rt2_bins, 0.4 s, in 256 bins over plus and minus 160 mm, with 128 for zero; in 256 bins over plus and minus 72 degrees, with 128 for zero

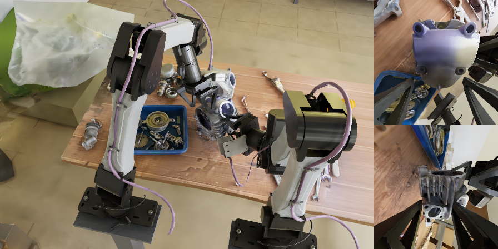R 299 -47 79, 58 73 -36, 22 29 93, 52. L 328 48 113, -30 -37 -88, -56 -68 47, 89. Camera -307 -51 829, 61 14 -78, 22 -98 0

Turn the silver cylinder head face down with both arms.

0 128 128 129 128 128 128 221 126 125 122 128 128 128 0
